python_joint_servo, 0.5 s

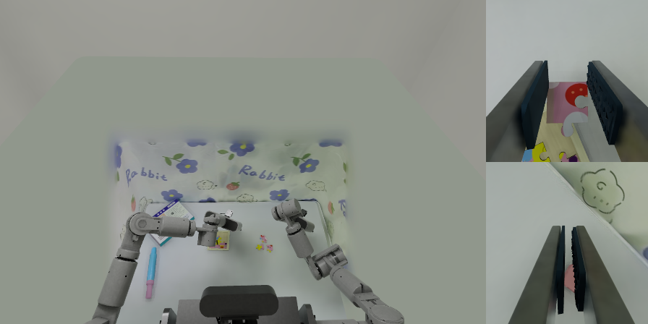R joints -46 96 65 -83 -33 120 46, 521 -353 110, 27 -60 -75, -71 -65 26, 4. L joints -22 104 -152 80 93 49 -75, 552 22 80, 45 -24 -86, -44 -90 2, 27. Camera -101 11 1239, 68 -4 -74, -3 -100 2
right.servo_j([-0.802, 1.679, 1.136, -1.447, -0.579, 2.096, 0.809])
right.gripper.move(0.004)
left.servo_j([-0.388, 1.810, -2.659, 1.404, 1.624, 0.860, -1.307])
left.gripper.move(0.027)

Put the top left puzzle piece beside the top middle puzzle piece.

left.servo_j([-0.026, 1.927, -2.764, 1.053, 1.970, 0.646, -0.942])
left.gripper.move(0.022)
